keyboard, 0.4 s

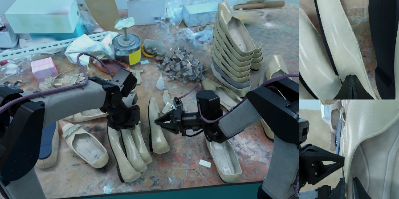R 32 628 419, -95 29 14, 29 96 2, 7. L -59 635 407, 30 95 13, 95 -29 -10, 0. Camera 728, 0 77 64, 100 0 0

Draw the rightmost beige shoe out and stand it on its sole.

R> d4 r8 s1 x7
